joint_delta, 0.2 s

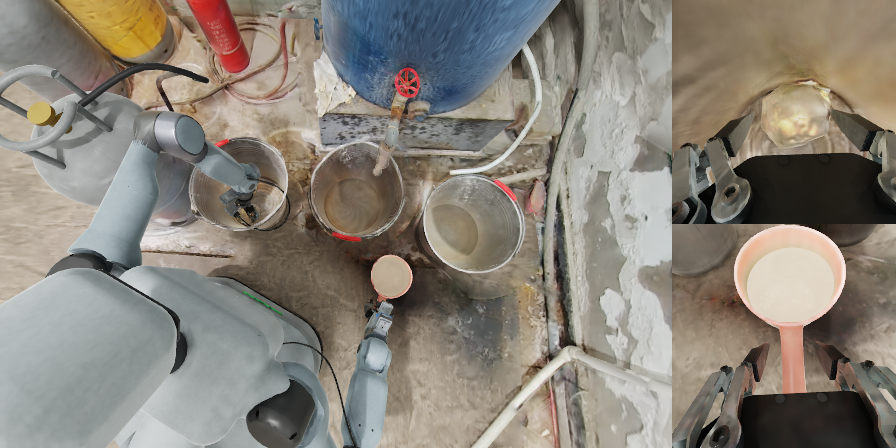R joints -108 49 29 103 40 -23 4, 240 -372 87, 49 5 -87, 9 -100 0, 62. L joints 162 72 -44 -76 34 -28 8, 285 286 41, -30 9 -95, 29 96 0, 101. Camera 225 -186 1325, 16 9 -98, 49 -87 0

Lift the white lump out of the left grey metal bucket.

R503500498498499501500499 L523504499521508506494500
